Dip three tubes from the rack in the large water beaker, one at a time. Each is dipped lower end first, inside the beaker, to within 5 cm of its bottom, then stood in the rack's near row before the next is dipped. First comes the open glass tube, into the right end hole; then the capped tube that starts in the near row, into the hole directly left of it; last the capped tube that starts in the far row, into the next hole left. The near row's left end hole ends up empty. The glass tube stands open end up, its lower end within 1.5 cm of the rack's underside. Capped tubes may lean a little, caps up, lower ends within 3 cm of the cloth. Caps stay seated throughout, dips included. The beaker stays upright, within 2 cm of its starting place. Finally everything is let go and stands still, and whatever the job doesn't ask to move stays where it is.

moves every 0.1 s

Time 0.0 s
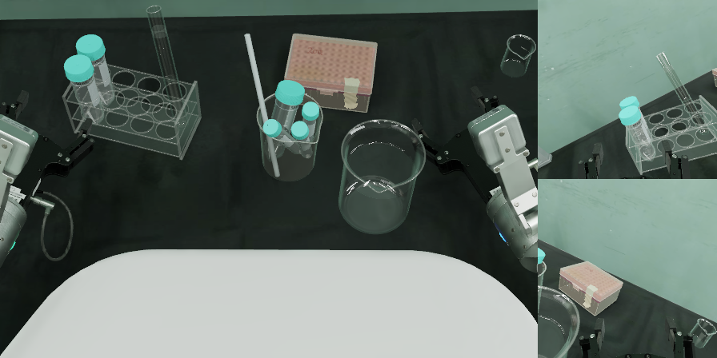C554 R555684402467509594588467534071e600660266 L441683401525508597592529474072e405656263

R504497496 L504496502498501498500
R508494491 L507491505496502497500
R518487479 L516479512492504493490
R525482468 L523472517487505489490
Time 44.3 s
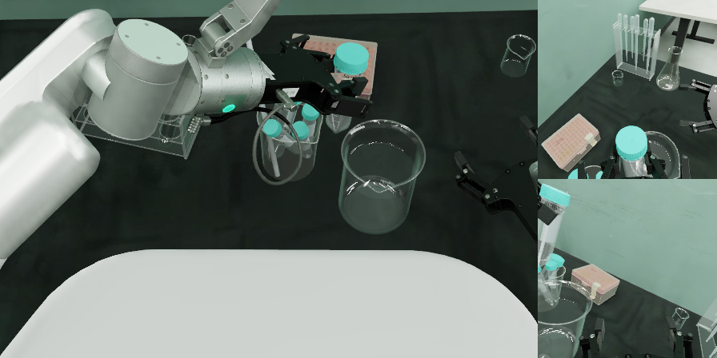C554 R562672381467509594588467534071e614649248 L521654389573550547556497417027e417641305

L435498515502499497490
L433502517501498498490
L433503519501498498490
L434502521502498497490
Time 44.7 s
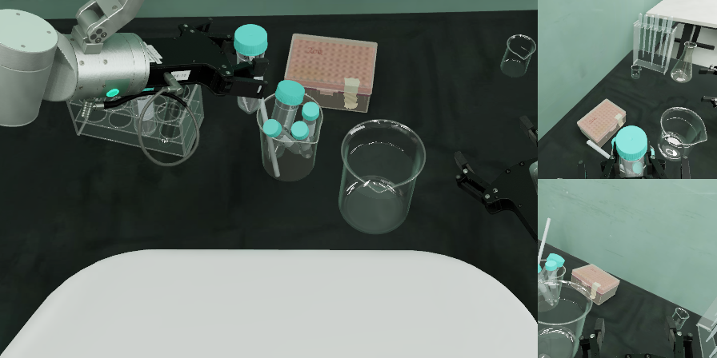C554 R562672381467509594588467534071e614649248 L496654396575545548555496417027e403636299

L434502523502498497490
L435501525501498498490
L436499527501498498490
L439496528502498497490
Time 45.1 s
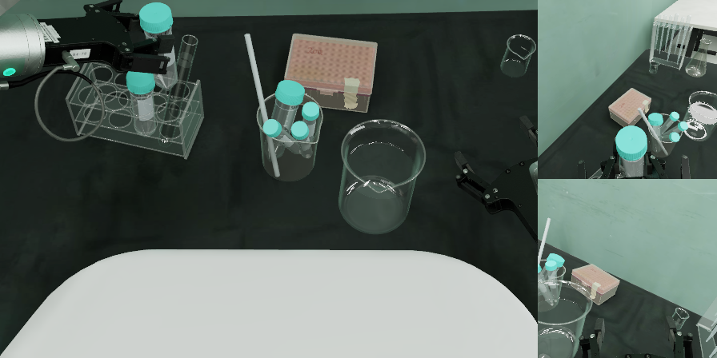C554 R562672381467509594588467534071e614649248 L472655406577540549555495417027e398632297

L440497528502498497490
L453503522
L467509517501498499490
L486521508
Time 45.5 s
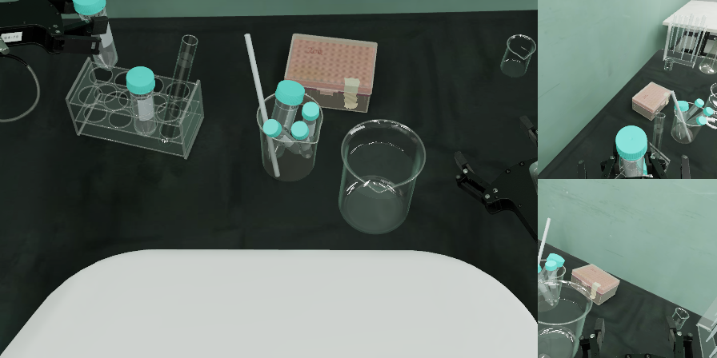C554 R562672381467509594588467534071e614649248 L455658414578537551556495418027e399629300

L495529504
L502533500
L502533499
L502529499
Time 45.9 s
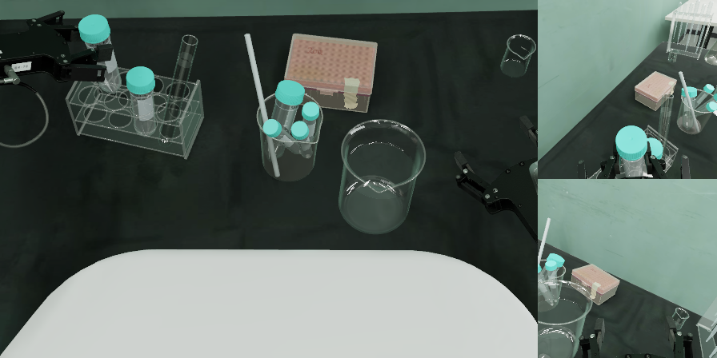C554 R562672381467509594588467534071e614649248 L455669414577537551557495418027e402632301

L501526499
L501527499
L501531500
L502529499
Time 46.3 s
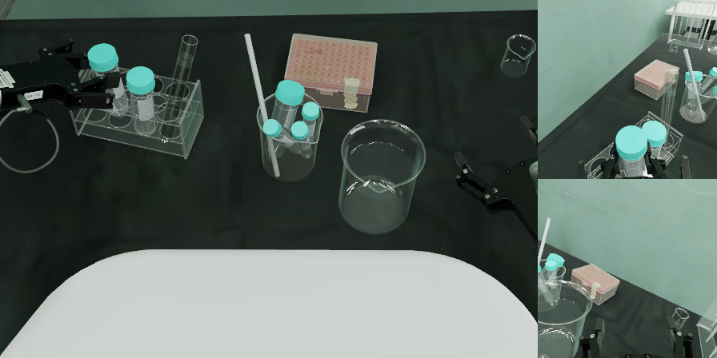C554 R562672381467509594588467534071e614649248 L456681414577537551557495418027e408635303

L502523499
L501516500
L500511500
L500505501
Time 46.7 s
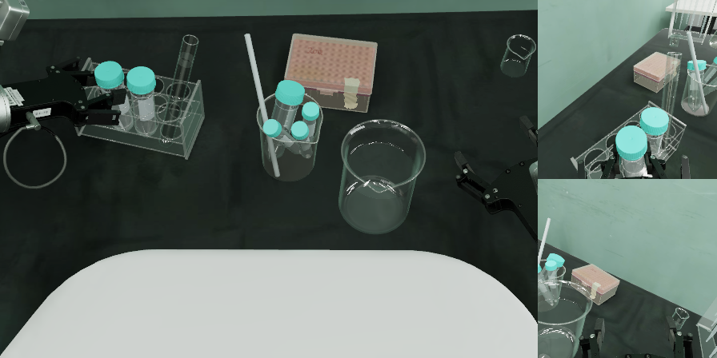C554 R562672381467509594588467534071e614649248 L456687414578537551557495418027e411637305

L500502501
hold
hold
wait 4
L499502500499500500514
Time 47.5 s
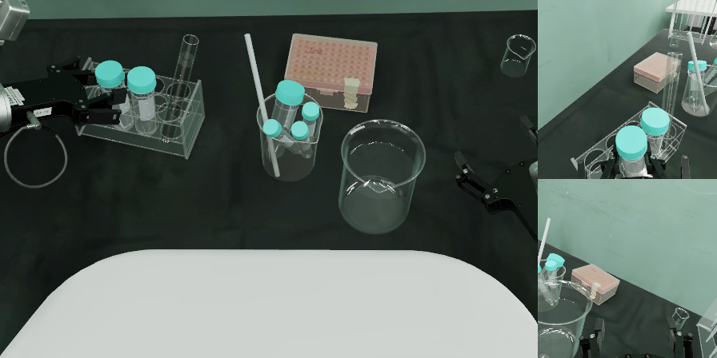C554 R562672381467509594588467534071e614649248 L456688414578537551557495418028e412636305

L499502500499500500512
L499500500500500500508
L500496501
L500497501
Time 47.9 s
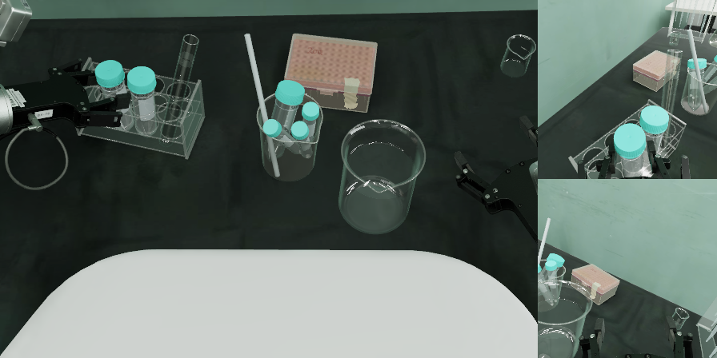C554 R562672381467509594588467534071e614649248 L457688414578538551556494418038e412636305

L499498501
L494496497
L489494493
L478492485
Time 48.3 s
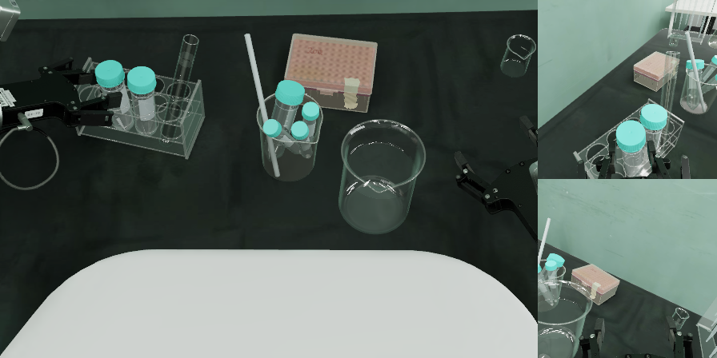C554 R562672381467509594588467534071e614649248 L453686412578537551556495418038e408636303

L472488480
L475490483500500500533
L484493488500500500533
L495498493499500500521
